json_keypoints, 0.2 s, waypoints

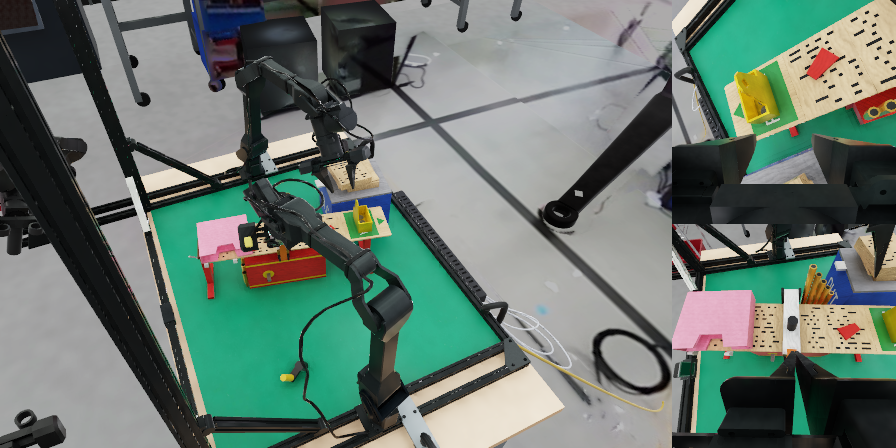R -70 -54 222, 14 60 -79, 98 -22 0, 0. L 138 53 216, 8 -52 -85, -77 51 -38, 55. Camera -272 -810 1052, 29 64 -71, 91 -41 0
{"right": {"points": [-86.3, -126.6, 316.9, -79.6, -52.3, 222.4, -60.1, -56.6, 222.5]}, "left": {"points": [129.1, 115.6, 317.5, 109.1, 72.0, 201.3, 167.1, 34.0, 229.7]}}

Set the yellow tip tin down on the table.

{"right": {"points": [-86.2, -126.5, 317.0, -79.6, -52.3, 222.4, -60.1, -56.6, 222.5]}, "left": {"points": [160.2, 85.5, 319.1, 122.1, 43.0, 207.2, 190.0, 15.0, 219.5]}}
